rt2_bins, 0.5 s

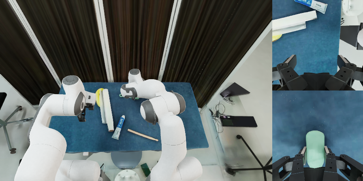R 627 -46 23, 0 0 -100, -99 11 0, 33. L 328 252 304, -2 2 -100, -100 1 2, 85. Camera -121 -27 1234, 56 -3 -83, 0 -100 3

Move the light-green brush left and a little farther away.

0 128 128 127 128 129 128 68 128 128 128 128 128 128 0
